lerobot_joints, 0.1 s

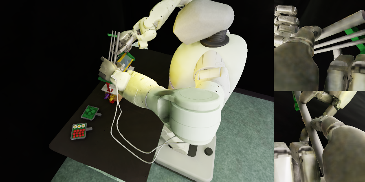R joints 135 -22 -32 105 9 -35 -17, 474 120 415, 12 91 -40, -90 27 34, 11, tips -28 -87 194, -25 -102 195, -15 -76 100, 4 -80 92, 22 -87 79. L joints 159 -62 -74 119 -34 -25 5, 478 163 383, 28 -83 -48, 96 23 16, 38, tips -36 82 196, -35 130 196, -12 79 98, 5 80 91, 24 86 80. Camera 148 690 863, 22 -61 -76, -94 -34 0
{"right_j1.pos": 135.0, "right_j2.pos": -21.5, "right_j3.pos": -31.7, "right_j4.pos": 105.1, "right_j5.pos": 9.2, "right_j6.pos": -35.0, "right_j7.pos": -17.5, "right_grip.pos": 12, "right_thumb_x.pos": -28.1, "right_thumb_y.pos": -87.2, "right_thumb_z.pos": 194.4, "right_index_x.pos": -25.1, "right_index_y.pos": -101.9, "right_index_z.pos": 194.5, "right_middle_x.pos": -15.5, "right_middle_y.pos": -75.8, "right_middle_z.pos": 99.6, "right_ring_x.pos": 3.7, "right_ring_y.pos": -80.2, "right_ring_z.pos": 92.2, "right_little_x.pos": 22.1, "right_little_y.pos": -87.1, "right_little_z.pos": 79.2, "left_j1.pos": 158.7, "left_j2.pos": -62.4, "left_j3.pos": -74.2, "left_j4.pos": 118.9, "left_j5.pos": -33.7, "left_j6.pos": -24.5, "left_j7.pos": 5.3, "left_grip.pos": 40, "left_thumb_x.pos": -35.9, "left_thumb_y.pos": 81.8, "left_thumb_z.pos": 196.1, "left_index_x.pos": -35.2, "left_index_y.pos": 129.7, "left_index_z.pos": 196.2, "left_middle_x.pos": -12.2, "left_middle_y.pos": 79.2, "left_middle_z.pos": 97.7, "left_ring_x.pos": 5.3, "left_ring_y.pos": 80.2, "left_ring_z.pos": 91.3, "left_little_x.pos": 24.5, "left_little_y.pos": 85.7, "left_little_z.pos": 80.5}

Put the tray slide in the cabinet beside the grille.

{"right_j1.pos": 135.0, "right_j2.pos": -21.5, "right_j3.pos": -31.7, "right_j4.pos": 105.0, "right_j5.pos": 9.2, "right_j6.pos": -35.2, "right_j7.pos": -17.5, "right_grip.pos": 0, "right_thumb_x.pos": -28.1, "right_thumb_y.pos": -87.1, "right_thumb_z.pos": 194.5, "right_index_x.pos": -25.1, "right_index_y.pos": -102.0, "right_index_z.pos": 194.6, "right_middle_x.pos": -15.4, "right_middle_y.pos": -75.7, "right_middle_z.pos": 99.7, "right_ring_x.pos": 3.7, "right_ring_y.pos": -80.2, "right_ring_z.pos": 92.2, "right_little_x.pos": 22.0, "right_little_y.pos": -87.3, "right_little_z.pos": 79.1, "left_j1.pos": 158.7, "left_j2.pos": -62.4, "left_j3.pos": -74.2, "left_j4.pos": 118.9, "left_j5.pos": -33.7, "left_j6.pos": -24.5, "left_j7.pos": 5.3, "left_grip.pos": 63, "left_thumb_x.pos": -37.3, "left_thumb_y.pos": 79.1, "left_thumb_z.pos": 197.0, "left_index_x.pos": -36.0, "left_index_y.pos": 131.8, "left_index_z.pos": 196.6, "left_middle_x.pos": -12.3, "left_middle_y.pos": 79.3, "left_middle_z.pos": 97.6, "left_ring_x.pos": 5.3, "left_ring_y.pos": 80.3, "left_ring_z.pos": 91.1, "left_little_x.pos": 24.5, "left_little_y.pos": 85.7, "left_little_z.pos": 80.5}
